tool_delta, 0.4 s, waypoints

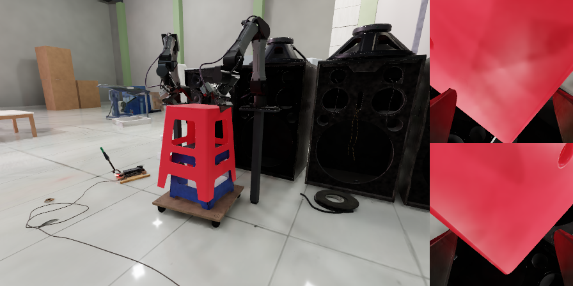R 12 79 1138, -53 72 45, -46 -69 55, 87. L -169 84 1242, 51 84 -21, -79 55 28, 87. Camera 684, 0 24 97, 100 0 0

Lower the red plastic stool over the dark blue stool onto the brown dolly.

R493510534477500499500 L493485540522495495500
